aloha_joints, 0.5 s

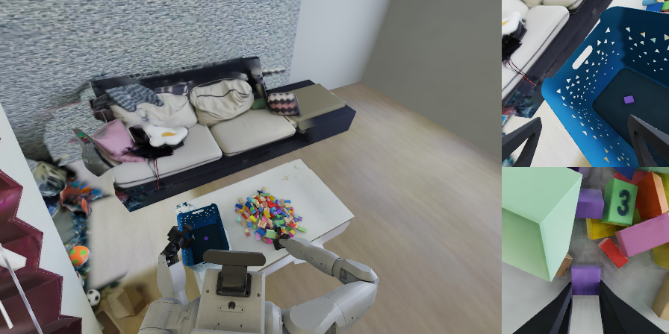R joints -50 -54 90 97 -98 -35 -34, 508 -227 17, 26 10 -96, 31 -95 -1, 27. L joints -16 0 22 -139 -52 40 66, 433 331 305, 80 -3 -60, -34 -85 -41, 89. Camera -51 -48 1429, 66 3 -75, 6 -100 2
[-0.288, -0.006, 0.382, -2.423, -0.902, 0.693, 1.155, 0.99, -0.868, -0.948, 1.574, 1.689, -1.718, -0.619, -0.594, 0.30]

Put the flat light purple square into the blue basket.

[-0.288, -0.006, 0.382, -2.423, -0.902, 0.693, 1.155, 0.99, -0.923, -1.035, 1.529, 1.862, -1.817, -0.681, -0.700, 0.00]
